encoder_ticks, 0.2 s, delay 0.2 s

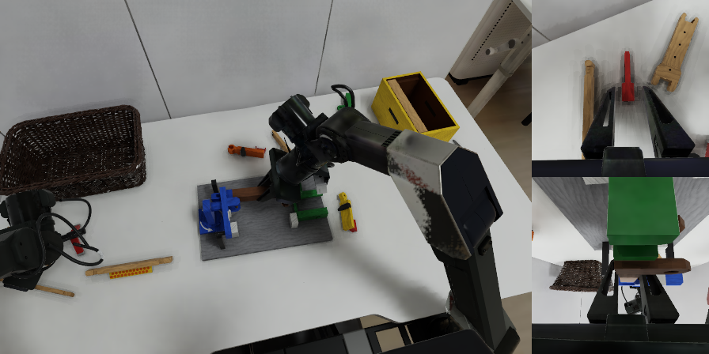R joints 32 129 -102 41 32 134, 349 -15 78, 5 60 -80, -100 9 1, 20. L joints 8 113 -52 10 35 -53, 330 473 17, 24 59 -77, 93 -38 0, 28. Camera 43 44 671, 49 -11 -86, -22 -98 0
2410,3520,886,2512,2409,3577,20,2140,3332,1452,2159,2442,1444,28

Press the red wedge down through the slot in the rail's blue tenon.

2412,3521,888,2506,2410,3575,8,2152,3338,1458,2145,2433,1453,0
